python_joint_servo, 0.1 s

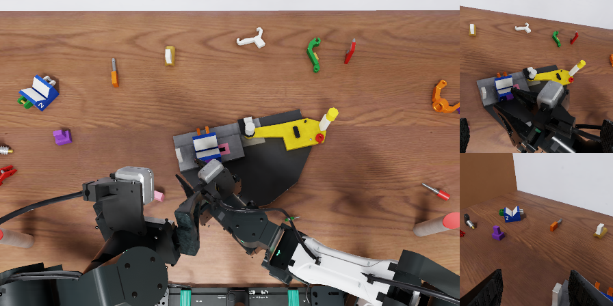R joints 62 85 30 49 17 7, 243 99 203, 71 69 -12, 69 -72 -8, 47. L joints -71 49 80 -73 -39 -52, 159 112 371, 78 -33 -53, -18 -93 30, 92. Camera 41 24 908, 32 0 -95, 0 -100 0
right.servo_j([1.085, 1.488, 0.526, 0.847, 0.303, 0.123])
right.gripper.move(0.047)
left.servo_j([-1.231, 0.863, 1.389, -1.279, -0.679, -0.915])
left.gripper.move(0.092)

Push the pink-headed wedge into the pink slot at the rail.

right.servo_j([1.058, 1.642, 0.559, 0.951, 0.117, 0.027])
left.servo_j([-1.245, 0.872, 1.420, -1.288, -0.672, -0.887])
left.gripper.move(0.093)
